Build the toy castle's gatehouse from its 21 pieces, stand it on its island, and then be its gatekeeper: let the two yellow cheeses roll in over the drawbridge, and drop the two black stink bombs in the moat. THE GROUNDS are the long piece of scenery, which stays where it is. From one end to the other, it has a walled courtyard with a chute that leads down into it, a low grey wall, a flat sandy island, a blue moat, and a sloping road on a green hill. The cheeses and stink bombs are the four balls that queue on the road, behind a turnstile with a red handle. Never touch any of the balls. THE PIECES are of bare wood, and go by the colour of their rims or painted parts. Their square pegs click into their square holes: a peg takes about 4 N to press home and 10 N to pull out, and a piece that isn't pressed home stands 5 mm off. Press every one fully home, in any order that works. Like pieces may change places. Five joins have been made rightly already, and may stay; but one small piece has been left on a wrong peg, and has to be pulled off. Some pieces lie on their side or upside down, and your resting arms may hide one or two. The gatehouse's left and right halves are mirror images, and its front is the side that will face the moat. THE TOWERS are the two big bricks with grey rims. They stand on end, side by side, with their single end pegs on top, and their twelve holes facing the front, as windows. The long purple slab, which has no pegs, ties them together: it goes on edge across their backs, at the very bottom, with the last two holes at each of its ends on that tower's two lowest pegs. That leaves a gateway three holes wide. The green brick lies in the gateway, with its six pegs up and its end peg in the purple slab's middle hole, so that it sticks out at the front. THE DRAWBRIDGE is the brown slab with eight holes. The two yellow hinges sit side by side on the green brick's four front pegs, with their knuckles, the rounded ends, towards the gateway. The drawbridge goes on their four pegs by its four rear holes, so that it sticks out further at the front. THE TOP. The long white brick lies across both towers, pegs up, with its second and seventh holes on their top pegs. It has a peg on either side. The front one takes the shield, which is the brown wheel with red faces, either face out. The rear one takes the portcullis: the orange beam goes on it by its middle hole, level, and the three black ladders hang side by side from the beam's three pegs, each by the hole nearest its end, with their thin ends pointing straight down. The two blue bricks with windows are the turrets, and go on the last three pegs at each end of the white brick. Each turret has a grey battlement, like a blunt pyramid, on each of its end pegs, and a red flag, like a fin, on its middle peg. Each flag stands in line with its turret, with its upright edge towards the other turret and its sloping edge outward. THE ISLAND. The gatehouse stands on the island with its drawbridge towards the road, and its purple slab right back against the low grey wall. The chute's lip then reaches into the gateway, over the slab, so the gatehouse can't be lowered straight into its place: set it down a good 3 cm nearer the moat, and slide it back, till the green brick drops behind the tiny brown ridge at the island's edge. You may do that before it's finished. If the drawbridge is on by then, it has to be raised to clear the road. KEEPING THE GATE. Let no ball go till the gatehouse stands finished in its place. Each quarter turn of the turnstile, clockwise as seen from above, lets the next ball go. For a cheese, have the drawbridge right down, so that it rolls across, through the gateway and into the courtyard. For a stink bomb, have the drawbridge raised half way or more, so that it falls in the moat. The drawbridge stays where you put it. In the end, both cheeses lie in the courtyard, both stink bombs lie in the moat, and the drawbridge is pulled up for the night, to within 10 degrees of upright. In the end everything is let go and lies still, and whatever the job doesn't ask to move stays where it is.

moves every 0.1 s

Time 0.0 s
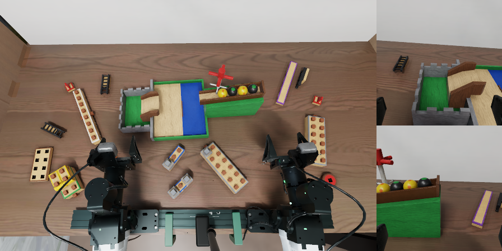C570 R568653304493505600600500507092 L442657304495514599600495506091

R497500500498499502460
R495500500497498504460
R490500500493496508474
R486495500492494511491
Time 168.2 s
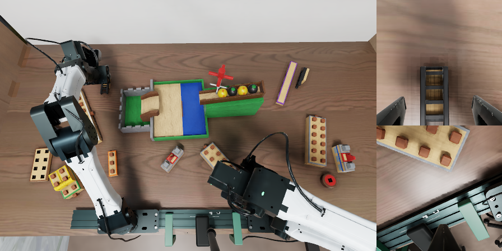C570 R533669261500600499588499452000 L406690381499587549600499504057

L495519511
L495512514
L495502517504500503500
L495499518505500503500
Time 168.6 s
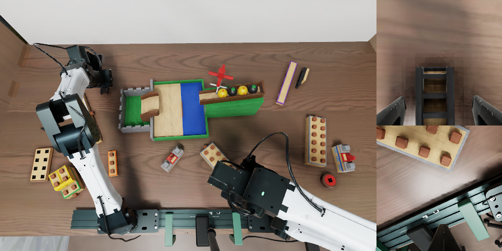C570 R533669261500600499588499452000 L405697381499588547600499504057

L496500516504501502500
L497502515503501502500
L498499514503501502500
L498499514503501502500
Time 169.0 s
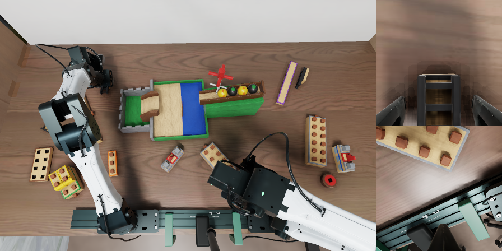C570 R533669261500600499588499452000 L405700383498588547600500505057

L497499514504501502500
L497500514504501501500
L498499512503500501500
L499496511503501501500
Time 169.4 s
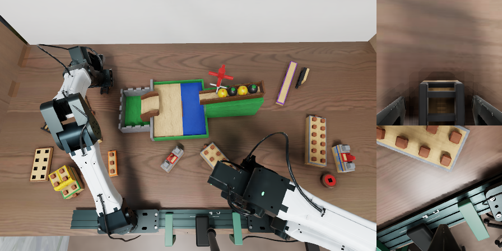C570 R533669261500600499588499452000 L404701384498588548600500505057

L499496510503501501500
L499496509503501501500
L499496509503501501500
L499496509503501501500
L499496509503501501500
L499496509
L499496508
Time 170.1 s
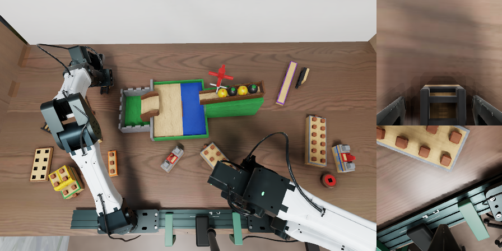C570 R533669261500600499588499452000 L404701385497587549600500505057

L500496506
L500497505
L500497504
L500497504
L500497504
L500497504
L500497504
L500497504
L500498504
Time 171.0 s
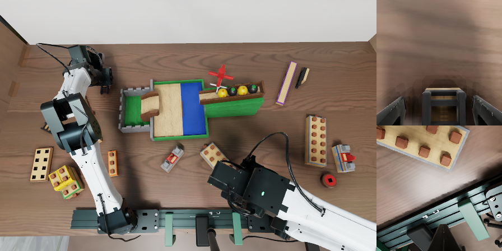C570 R533669261500600499588499452000 L404700386497587549600501505057

L501499503
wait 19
L501499501
L502498501
L502498501
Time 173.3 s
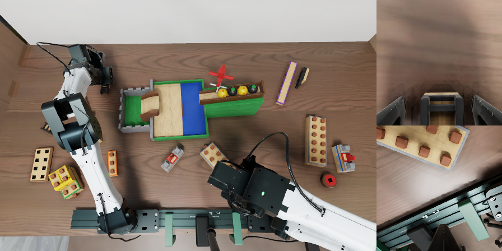C570 R533669261500600499588499452000 L404699387497586550600501504057

hold
hold
L500501498
L500501498
L500501498
L500501498
L500501498
L500501498
L500501498
L500501498
L500501498
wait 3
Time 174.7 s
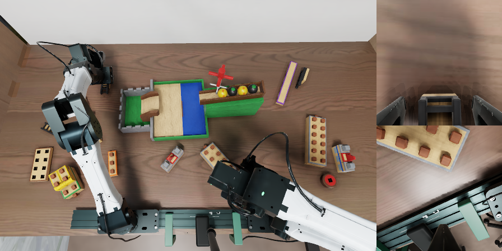C570 R533669261500600499588499452000 L404699387497586550600501503057

L499500499500500500460
L499500499500500500460
L500501499500500500482
L499500499500500500488
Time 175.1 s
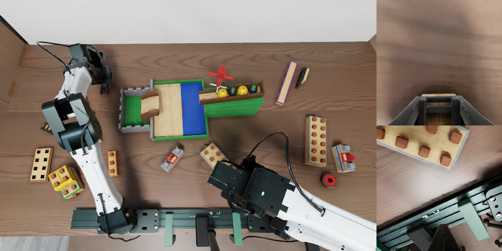C570 R533669261500600499588499452000 L404699387497586550600501503030

L500501499500500500488
L499501499500500500488
L500492499
L500484499
L502475493499495499490
L504466489498490498490
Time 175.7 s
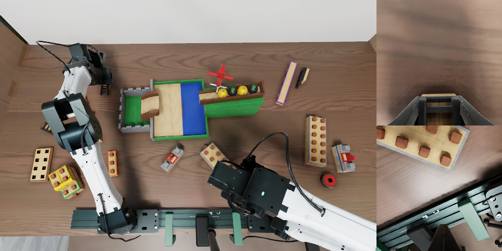C570 R533669261500600499588499452000 L405699385498589546600499505030

L507461482497484496490
L509456479498479496490
L509458473498476497490
L509463469497474497490
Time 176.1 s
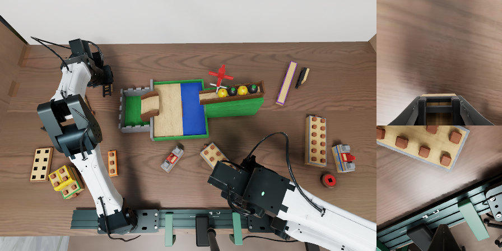C570 R533669261500600499588499452000 L410691377496592539597495522030

L508470465497473497490
L507474463497472498490
L506476460497472499490
L506476459497471499490
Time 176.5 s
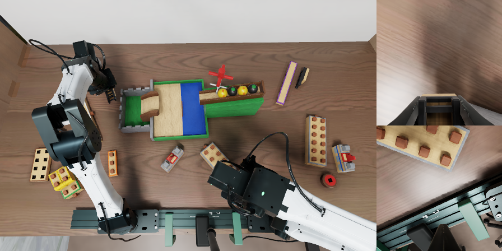C570 R533669261500600499588499452000 L414687365491595530589494546031

L505477458497471500490
L505478457498471501490
L504481456499471503490
L504483454499471504490
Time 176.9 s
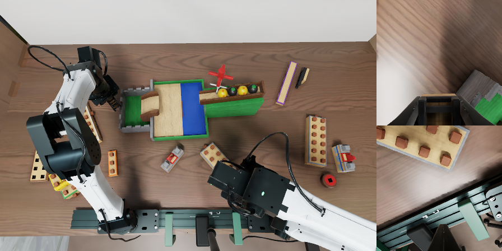C570 R533669261500600499588499452000 L418683352485597521574497568031

L500485468500478504490
L499487467500478504490
L499488462500477505490
L500489467500481504490
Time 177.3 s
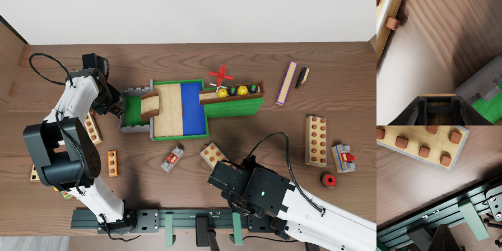C570 R533669261500600499588499452000 L420682341479597514558501581031

L500488466502480505490
L499490461502478506490
L499491466501482506490
L498491465502481507490
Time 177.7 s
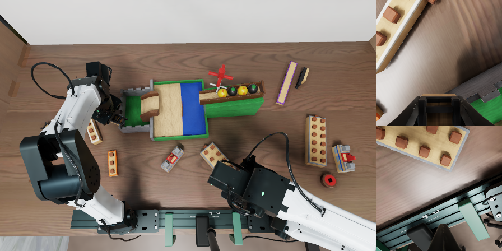C570 R533669261500600499588499452000 L421681331474596509543503590031

L498493460501479508490
L498494464501482507490
L497494464503481508490
L496496459503479509490
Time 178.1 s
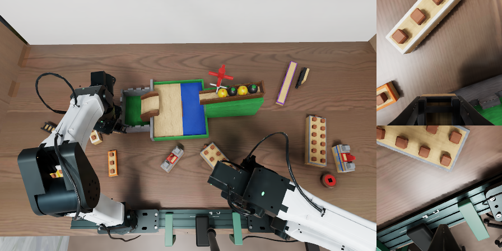C570 R533669261500600499588499452000 L422681320469595503527506596031

L496496463502482509490
L495497462503481510490
L495499458503480510490
L495499462503482509490
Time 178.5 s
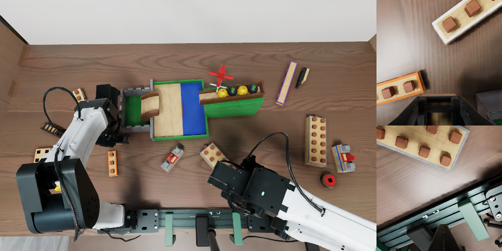C570 R533669261500600499588499452000 L423682309463593497510507599031

L494501463504482510490
L494503463504483511490
L494504465504485510490
L493504472505487510490
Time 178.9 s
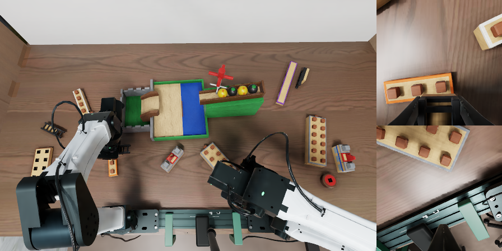C570 R533669261500600499588499452000 L423684298458590492494506600031

L493504476504489509490
L494504480504491508490
L494503484504492507490
L494502487504494506490
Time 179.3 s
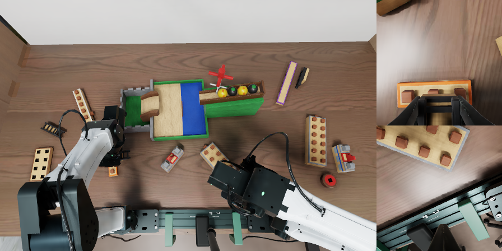C570 R533669261500600499588499452000 L422686292455589490486504599031

L495503490503496506490
L495504492502497505490
L495506494502498504490
L495507493501498504490
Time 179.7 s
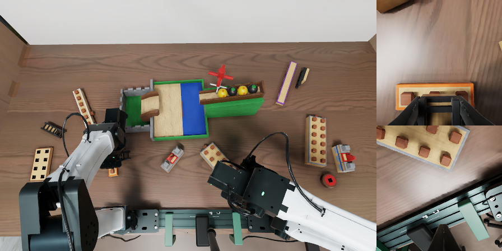C570 R533669261500600499588499452000 L422688292454588491483501599031

L496506492500499504490
L496504492499499504490
L496503493499499503490
L495502493499499503490
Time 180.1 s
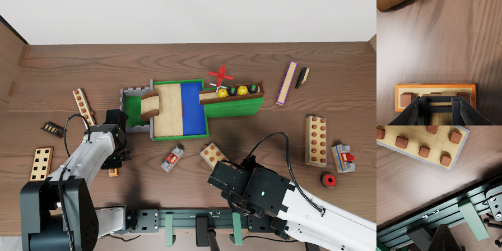C570 R533669261500600499588499452000 L422688292453588491483501598031

L496502493499500503490
L496502493499500503490
L496502493499500503490
L496502493499500503490
L496502493499500503490
L496501495
L497499498
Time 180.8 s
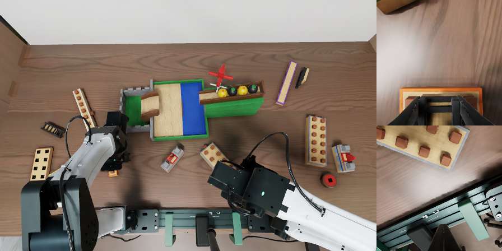C570 R533669261500600499588499452000 L421689290452587490483502598031

L498498499
L498499500
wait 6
L500501500
L500504501502500500490
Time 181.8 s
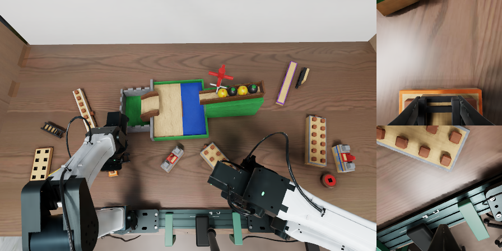C570 R533669261500600499588499452000 L421690290451587491483501598031

L500506501
L500506500
L500504500
L500503499
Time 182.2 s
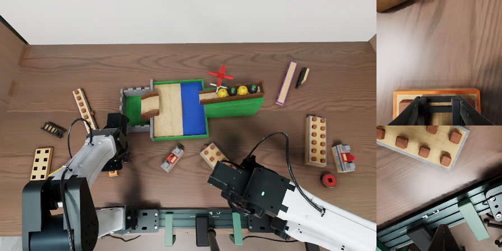C570 R533669261500600499588499452000 L421691291451587493483498598031

L500502499
L500502499
L500502499
L500502499
L501502499
L501502499
L500502499
L500502499
L500502499
L500502499
L500502499
L500502499
L500502499
L500502499
hold
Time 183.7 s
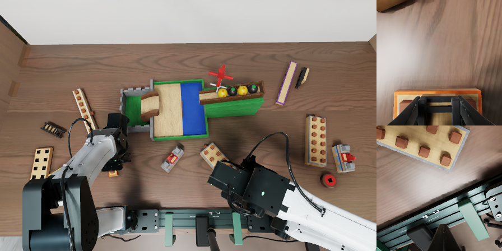C570 R533669261500600499588499452000 L421691291451587492483499598031

hold
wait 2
L501502500500501500490
L501503501
L501503500
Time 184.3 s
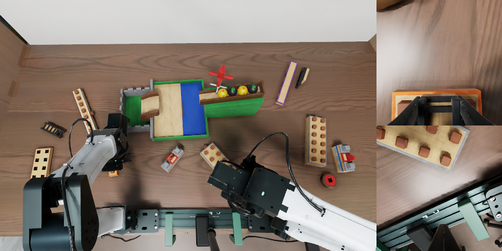C570 R533669261500600499588499452000 L421692291451587492483499599031

L501502499
hold
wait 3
L500501499
L500502499
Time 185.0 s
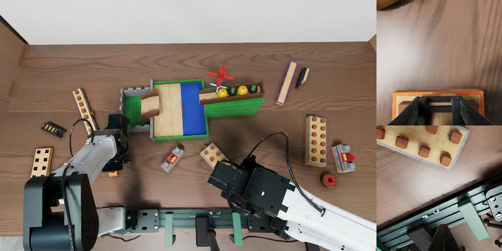C570 R533669261500600499588499452000 L421693290451587492483499599031

L500503498499500500490
L500503498
L500503499
hold
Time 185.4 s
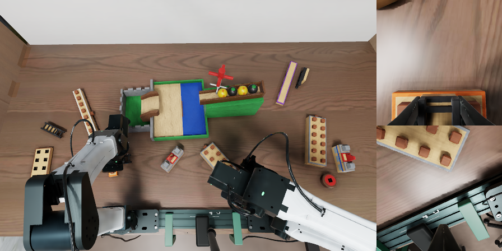C570 R533669261500600499588499452000 L421693290451587492483500599031

L500502499499500500490
L500504499
L500505499
L500504499
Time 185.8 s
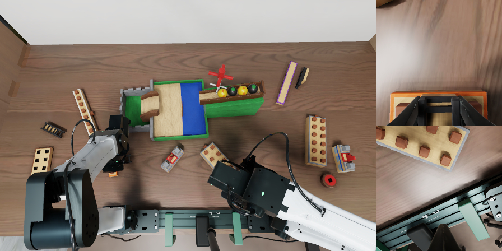C570 R533669261500600499588499452000 L421694290451587492483500599031

L500503498
L501503498
L501502498
L500502498
L500502498
L501502498
L501502499
L500502498
L501506498
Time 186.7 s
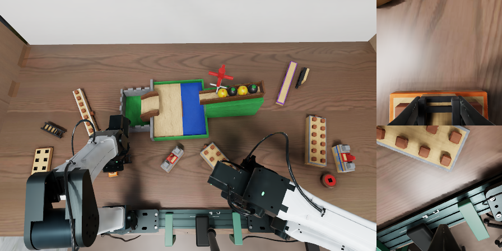C570 R533669261500600499588499452000 L421695290451587492483500599031

L501510498
L504513495499499497490
L506513492498499495490
L508515490497498493490
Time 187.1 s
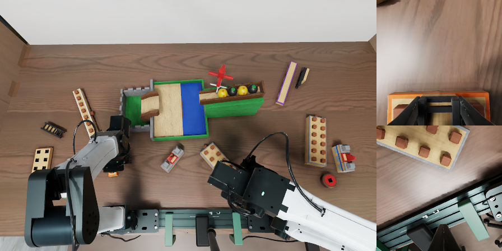C570 R533669261500600499588499452000 L421696291450586492484500599031

L510517489497498492490
L510517489497498492490
L509516489497498493490
L509516490497498493490
L509516490497498493490
L506511493498498495490
L504506495499499497490
L502503496499500499490
L500500498500500500490
L501500498
L501501498
L501501498
L501501498
L501501498
L501501498
L501501498
L501501498
L501501498
L501501498
L500499498
L500497499
L500497499500500500514
L500497500501500500508
L500497500
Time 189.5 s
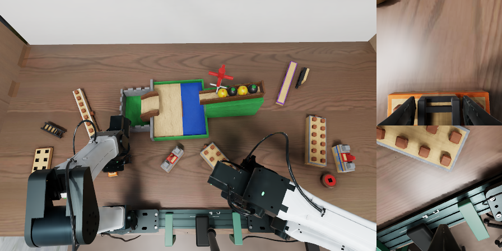C570 R533669261500600499588499452000 L421696290450586492484500599039

L500497500
L499497500
L500497501
L500497500
L499497500
L500497501
L500497500
L500497500
L500497501
L499497500
L500497501
L500497500
L500497500
L500497501
L500497501
L500497500
L500497501
L500497501
L500497501
L500497500
L500497501
L500497501
L500497501
L500497501
L499497501
L499497501
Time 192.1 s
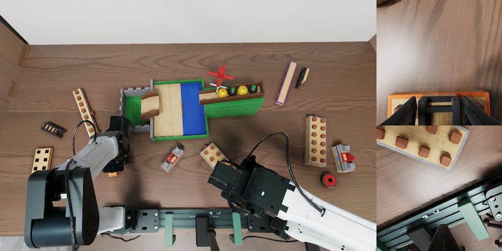C570 R533669261500600499588499452000 L421695290450586493484500599038

L500498501
hold
hold
L504491501
L508484502
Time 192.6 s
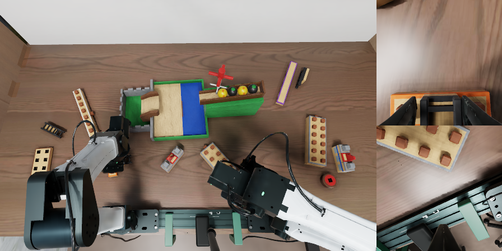C570 R533669261500600499588499452000 L421695289450586491485502599038

L512472510500501499500
L515463524501503498500
L510464538500508494500
L505470544497513491500
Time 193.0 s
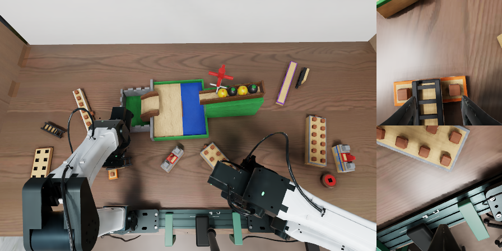C570 R533669261500600499588499452000 L424684294451587490490506599038

L500477543492517488494
L495483539488520487494
L491486537488522486500
L489487536489524486500
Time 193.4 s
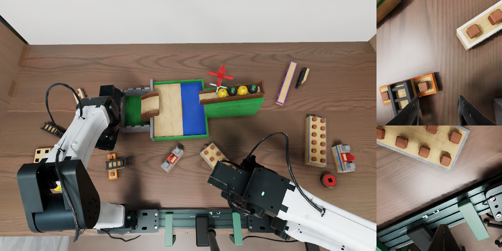C570 R533669261500600499588499452000 L421678306459590488509517598033

L487489535490526485500
L485490534490526485500
L483491533491527485500
L481492533492527486500
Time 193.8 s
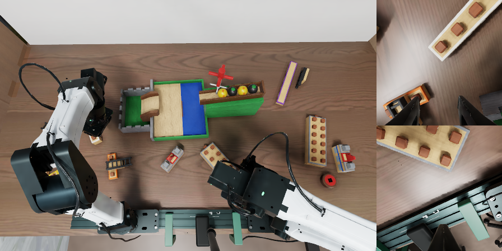C570 R533669261500600499588499452000 L415674316468594487534524591033

L479493531494528486500
L477494530495528486500
L475495527496529486500
L474496527497529486500
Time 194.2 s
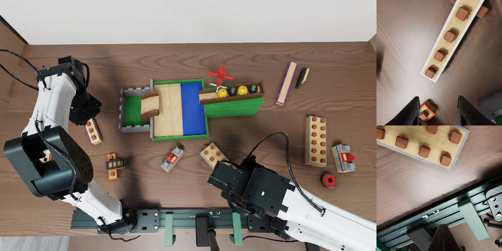C570 R533669261500600499588499452000 L406672324476596489558523578033

L472497524498530487500
L471499524499530487500
L470500521500530488500
L469501520501530488500
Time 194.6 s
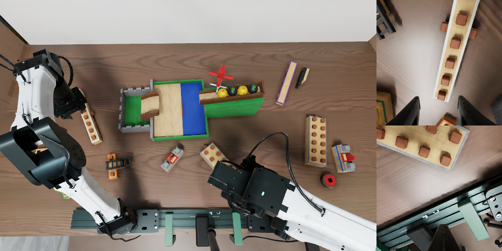C570 R533669261500600499588499452000 L395671329484598492579518559033

L468502516502530489500
L467503515503530490500
L467504512504531490500
L466504511504531491500
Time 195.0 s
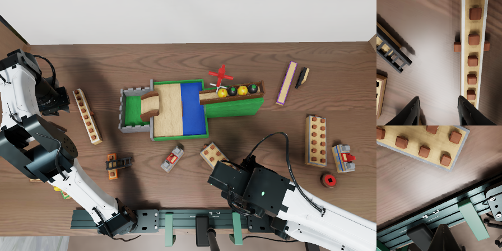C570 R533669261500600499588499452000 L382672332490599496593511536033

L466506509505531491500
L465507507506531492500
L466508504507531493500
L466509502508531494500
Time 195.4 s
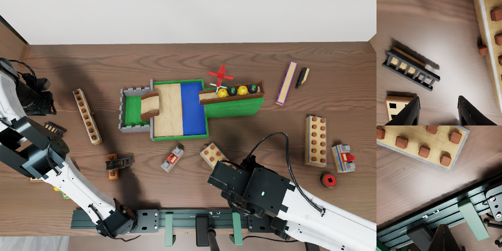C570 R533669261500600499588499452000 L369673332495600501599505510033

L467510500509532495500
L467512499509532495500
L470513497509530496500
L475513497509527496500
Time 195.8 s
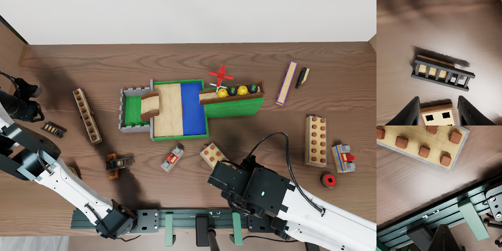C570 R533669261500600499588499452000 L358677328499600508598502483033

L482511499508523497500
L486510501508519497500
L491510502507516497500
L492510502506513497500
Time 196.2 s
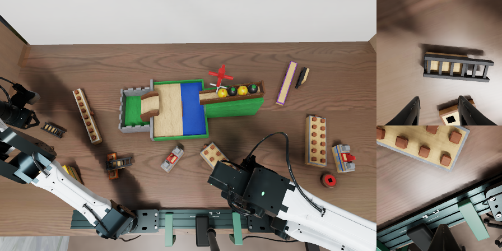C570 R533669261500600499588499452000 L353680326502599511594502465033

L493509502505510497500
L495507504505507497500
L498508504505505497500
L500509504504504497500
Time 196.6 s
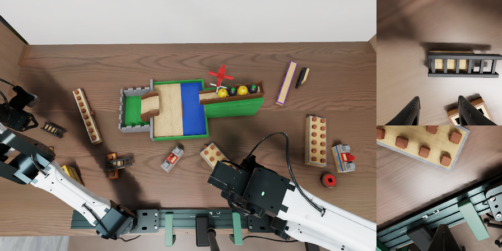C570 R533669261500600499588499452000 L351681325503599512591503459033

L502512503503503496500
L502513502503502496500
L502512502503501496500
L502509502503501496500
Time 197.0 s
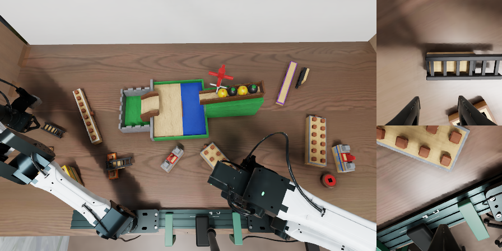C570 R533669261500600499588499452000 L351684325504599512590502457033

L502504503504500497500
L501504503504500497500
L502502503503500497500
L501499503504500497500
